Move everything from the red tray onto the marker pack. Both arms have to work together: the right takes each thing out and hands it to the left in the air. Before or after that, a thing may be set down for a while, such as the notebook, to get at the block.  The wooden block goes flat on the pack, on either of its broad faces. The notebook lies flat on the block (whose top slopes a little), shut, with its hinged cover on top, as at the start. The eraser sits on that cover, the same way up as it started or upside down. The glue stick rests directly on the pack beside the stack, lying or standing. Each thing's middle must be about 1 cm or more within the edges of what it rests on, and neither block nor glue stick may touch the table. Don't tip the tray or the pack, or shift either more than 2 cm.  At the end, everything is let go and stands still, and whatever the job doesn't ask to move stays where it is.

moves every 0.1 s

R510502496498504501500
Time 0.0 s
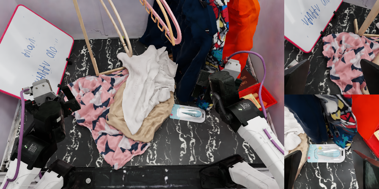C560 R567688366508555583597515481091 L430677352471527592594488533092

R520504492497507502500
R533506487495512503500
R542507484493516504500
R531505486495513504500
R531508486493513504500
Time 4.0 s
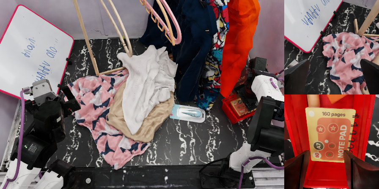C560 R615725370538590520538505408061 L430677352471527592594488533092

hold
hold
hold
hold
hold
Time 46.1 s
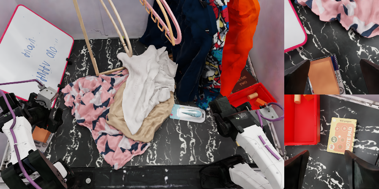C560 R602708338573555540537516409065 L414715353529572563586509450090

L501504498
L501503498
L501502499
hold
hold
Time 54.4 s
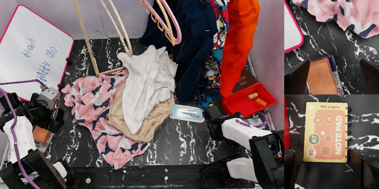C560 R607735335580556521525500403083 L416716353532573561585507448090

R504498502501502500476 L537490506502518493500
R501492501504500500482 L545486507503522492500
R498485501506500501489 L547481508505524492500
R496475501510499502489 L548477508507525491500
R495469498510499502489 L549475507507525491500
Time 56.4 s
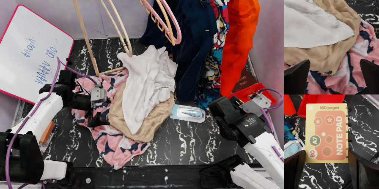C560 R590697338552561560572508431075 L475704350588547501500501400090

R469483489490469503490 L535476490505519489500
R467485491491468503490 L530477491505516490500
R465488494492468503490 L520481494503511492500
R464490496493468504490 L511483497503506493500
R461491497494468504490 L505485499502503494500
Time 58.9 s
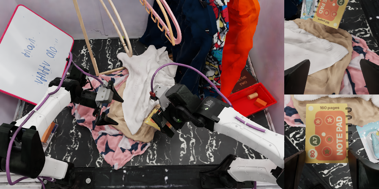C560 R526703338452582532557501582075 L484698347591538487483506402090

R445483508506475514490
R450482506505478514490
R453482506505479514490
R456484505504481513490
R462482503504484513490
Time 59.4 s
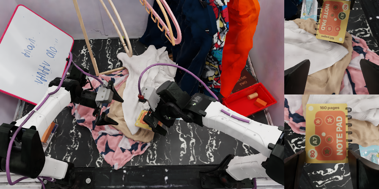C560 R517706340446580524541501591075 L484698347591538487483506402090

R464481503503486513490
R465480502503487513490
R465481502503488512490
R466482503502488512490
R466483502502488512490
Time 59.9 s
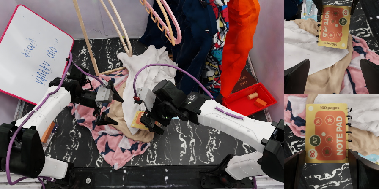C560 R514707341443580520534500594075 L484698347592538487483507402090

R468482502502488512490
R471481501502490512490
R473480501502491512490
R474479501502493512490
R474479501502493512490
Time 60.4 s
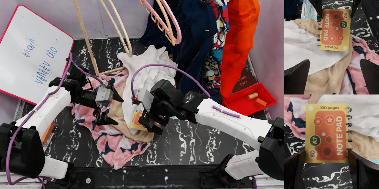C560 R512707341442579518530500595075 L484698347592538487483507402090

R475479501501494512490
R477481500501494511490
R483487499500495508490
R490494497499497504490
R496499497
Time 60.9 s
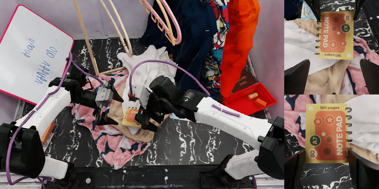C560 R506702342433573516525502597075 L484698347591538487483507402090

R500501498
R502501499
R502501500
R503501500
R502501500
R502501500
R502501500
R502501500
R502501500
R502501500
R502501500 L502504499498500499500
R502501500 L504509498496500498500
R502501500 L507513497494501498500
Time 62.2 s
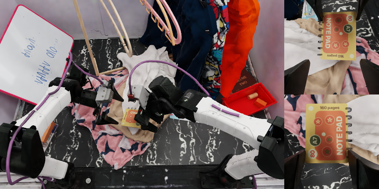C560 R505702342433573516525502597075 L485699348592538488484507402090

R502501500 L509516495492502498500
L510517491491503498500
L511515489491504498500
L510512488492504498500
L510510488492504498500
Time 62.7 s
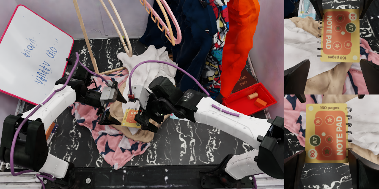C560 R506702341434573516525502597075 L487703349591539484482502402090

L509508489493504498500
L509507489494504498500
L509506490494504498500
L508503491495503497500
L506501492496502497500
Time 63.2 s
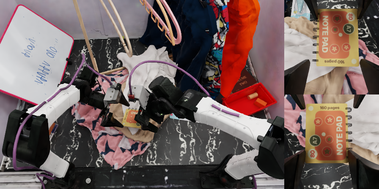C560 R506702341434573516525502597075 L489706347590539480479498402090

L504499494497501497500
L504499494497501497500
L503499493497502497500
L503499492497502497500
L503499492497502497500
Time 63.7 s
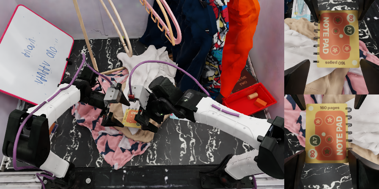C560 R506702341434573516525502597075 L490705347590538479478498402090

L502500493497501498500
L501502494497501499500
L499503496
L499503498
L499503498
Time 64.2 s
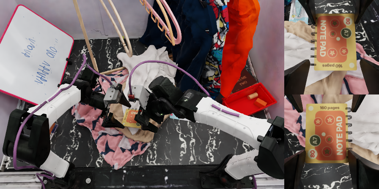C560 R506702341434573516525502597075 L491705346591535477477496403090

L499502499
hold
hold
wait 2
L501501501
L503502501500501500500
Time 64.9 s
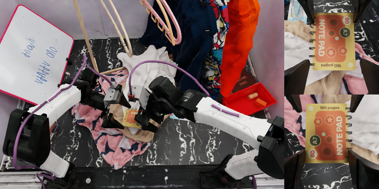C560 R506702341434573516525502597075 L490705345591535477477495403090

L503502501500501500471
L503501501500501500471
L502499502501500500479
L502498502501500500488
L501498502501500500488
L502498502501500500488
L501498502
L501498502
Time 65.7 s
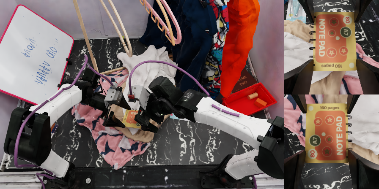C560 R506703341434573515525503597075 L491706345590535476477494403075

R500499501501500500518 L501498502
R500499501501500500518 L501498502
R500499501501500500516 L501498502
L500498503
L500498503
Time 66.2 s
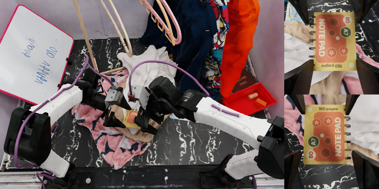C560 R506703341434573516525502597091 L491706345590535475476494403075

L500498503
L500498503
R506497499501501502500 L494500503501498500490
R512494499 L490501504500496501490
R527494498501503501500 L479501506500491501490
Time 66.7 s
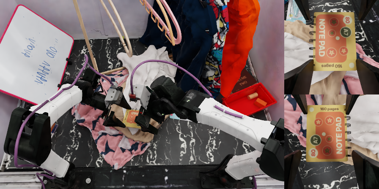C560 R507700341432571518526501597091 L491706346591535477477494403075

R540499498499505499500 L469501506500488502490
R536508497497504497500 L473501502500490502490
R539515494495503494500 L471502497499489502490
R541521491493502492500 L470504494499489503490
R549525490491503491500 L464506493498487503490
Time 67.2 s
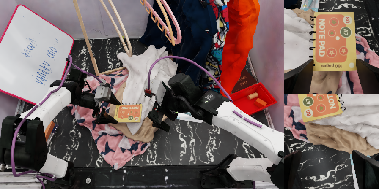C560 R519697344433570526535498594091 L481705350593536492493496400075

R555525490492505490500 L460504496499485504490
R553524489492505490500 L461504495499485504490
R553526488492504489500 L462506493499485504490
R538524487491501491500 L474507490498490503490
R538524486492502491460 L475507490498490503490
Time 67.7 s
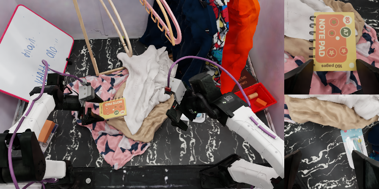C560 R537699346442574532545497589086 L467703352591539512514498401075

R540524485492502491460 L474507489498490503490
R548525486492505490460 L468507490498487503490
R540521487493504491481 L474507490499489503490
R539520485492504490485 L476507489499490503490
R541520483492504489494 L476508488499490503490
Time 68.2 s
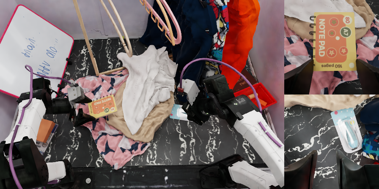C560 R550701346450578537553493585035 L457702353588540526529500404075

R549520484492507488500 L470508488498487503490
R541519485493506489500 L476509489498489503490
R540518483492506489500 L478509487498490503490
R541517481491506488500 L478509487498489503490
R550515481491509487500 L472509487498486503490
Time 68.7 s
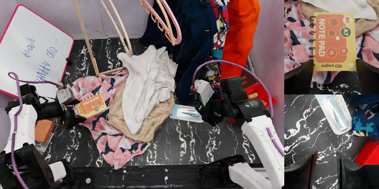C560 R566702345463582543562487577035 L446702352580543542545503411075

R539514482491507489500 L479509489498489502490
R537512481491506489500 L480510488498490502490
R537509480491507489500 L479511487498489502490
R544507481492510488500 L474512487499487503490
R549503480492512488500 L469512486500484504490
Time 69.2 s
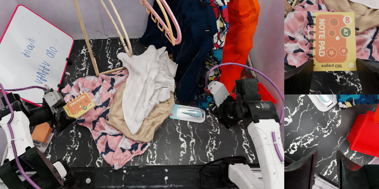C560 R581703342480587546571481567035 L434702351569544557560507421075

R548501480492512488500 L469512486500484504490
R541500482492510490500 L473513486499486503490
R541501483491511490500 L472514486499486502490
R542501483491512491500 L472515485499485502490
R540502484491512492500 L474516485499486502490
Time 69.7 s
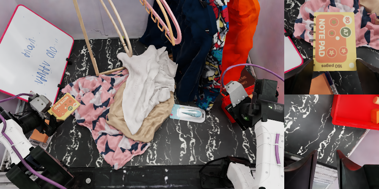C560 R598700339500589547580472553035 L420704349553545572576512437075

R542503487490514494500 L473517484500485503490
R542504490490514495500 L472518485501485504490
R539505492490513496500 L473518485501486504490
R540505498491512496500 L471520485501485504490
R542506504492511496500 L470522484500486504490
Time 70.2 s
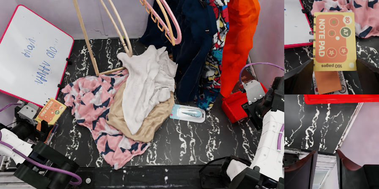C560 R614701337514591538588470538035 L408708344534546582588515455075

R541503508494510496500 L473524484500487503490
R541505516495508496500 L475526485499488500490
R538506522494505496500 L479529486498490498490
R533506523495503497500 L484528488498492497490
R529508529495498497500 L489527490497494495490
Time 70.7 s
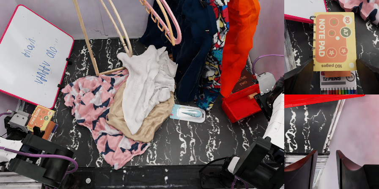C560 R627701345522592532589468531035 L398715339521546586594514470075

R525510532495495497500 L494527492497495494490
R521510532494493498500 L497525493497497493490
R517513537494489498500 L501524493497498492490
R511515540494486499500 L504521494496499491490
R508515541494484499500 L506518496497500492490
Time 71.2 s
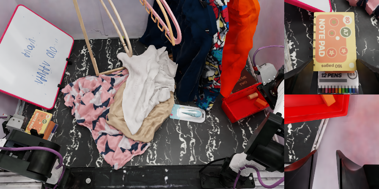C560 R635704358522593531585467540035 L395721338522546586596505473075

R506519541494483499500 L506515496497500493490
R504521538494483500500 L506512496498500495490
R503521533494483500500 L505510497498500495490
R501517522495487501500 L505508497498500497490
R499517517496489501500 L505507497498500497490
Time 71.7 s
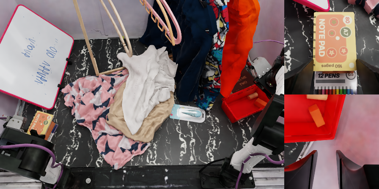C560 R637709371519593531577466554035 L395723338524546585596501473075

R497517514497491502500 L505506497
R496519515496491502500 L505506496
R495520515496491503500 L505505496
R495519512496492503500 L505505497
R495518509497493503500 L504504497
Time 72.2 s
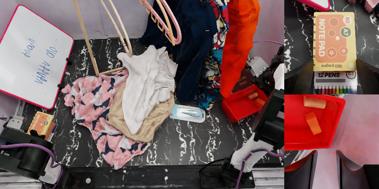C560 R638712375518593531573466560035 L395724338524547585596500473075

R495518507497495503500 L505503498
R494519506497495503500 L505503498
R493521504496495503500 L505502499
R493520502496496503500 L503501499
R493519500496496504500
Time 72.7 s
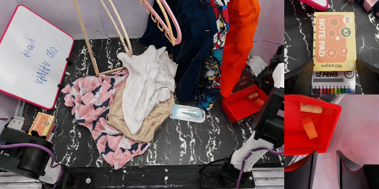C560 R638713378518593533571464561035 L396725337524547585596499473075

R492519498495497504500
R492519496495497504500
R492520495494497505500
R491520495494497505500
R492519494494498504500
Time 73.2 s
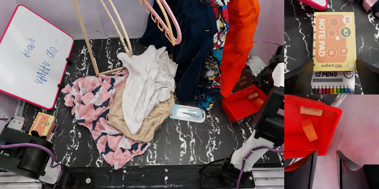C560 R638715378517593532570466562035 L396725337525547585596499473075

R493513494495498503500
R495506495497499502500
R497501497
R498500497
R499500497
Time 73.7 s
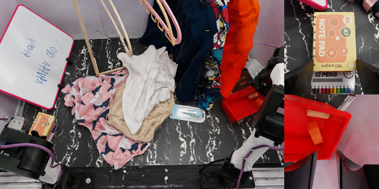C560 R637718377514594530570469564035 L396725337525547585596499473075

R499500498
R500499499
hold
hold
hold
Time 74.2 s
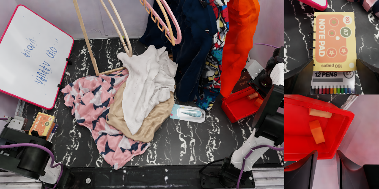C560 R636718377514595529570470565035 L396725337525547585596499473075

R501498501
R501498501
R501498501
R501498501
R501498501
R500503501
R500508501499501501500
R498515501497501502500
R497523502496501502500
R496528502495501503500
R496527503496501503500
R499520502497502502500
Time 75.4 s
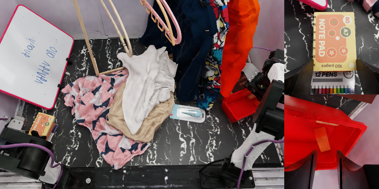C560 R635725376510597522571477567035 L396725337525547585596499473075

R499518502
R499516503499502501500
R499515503499502500500
R499515502
R499514501498501501500
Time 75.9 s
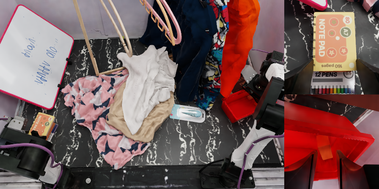C560 R634730377509598520571480568035 L396725337525547585596499473075

R499513501
R500513500498501501500
R500512501
R500511501
R500508502
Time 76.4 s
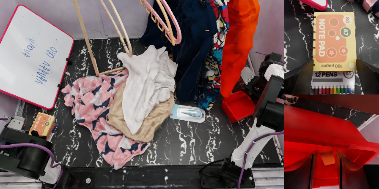C560 R634733377508598517571483568035 L396725337525547585596499473075

R500506502
R500505501
R500505500
R499505500
R499505500
R499505499
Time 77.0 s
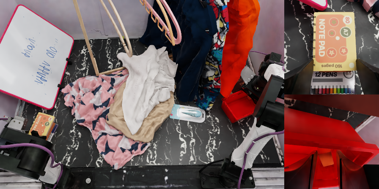C560 R634733378508598518571481568035 L396725337525547585596499473075

R499505499
R500503499
hold
hold
hold
hold
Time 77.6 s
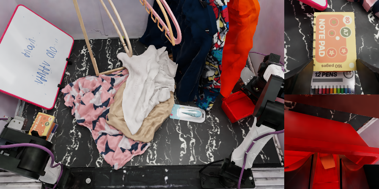C560 R634734377508598518572482567035 L396725337525547585596499473075

R500499499499500500476 L500500500500500500517
R501499499499500500476 L500500500500500500517
R500499499499500500482 L500500500500500500515
R500500499499500500488
R500500499499500500489
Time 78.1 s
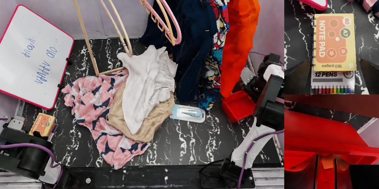C560 R634734377508598518572482567022 L396725337525547585596499473090

R500500499499500500489
hold
R501490499502500499490 L500494501501500504500
R502480499504501498490 L500489501502500508500
R504465499508501496490 L503482504504501511500
R507451498511502494490 L507478507505503513500
R507451499512502494490 L508484507504503509500
R506447497513504494490 L517485513505505506500
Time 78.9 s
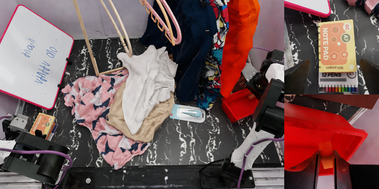C560 R634725378511596525571474566022 L397719338519547586595513472090

R507450492512506495490 L525485519505508503500
R505455485511510498490 L534485525506511501500
R504457480511514499490 L537483528507512500500
R502466482510513500490 L529488522506509497500
R497476477508516503490 L531491520506509495500
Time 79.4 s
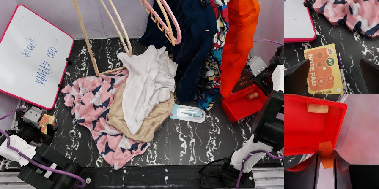C560 R635712375517592534577466554022 L409714346531543585589516458090

R493483473506519505490 L532491519506510495500
R494487474505517506490 L529493517505509496500
R491486472505519507490 L534490516505511496479
R489486471506520507490 L534489516505511495479
R488489473506518507490 L533491514505510495485
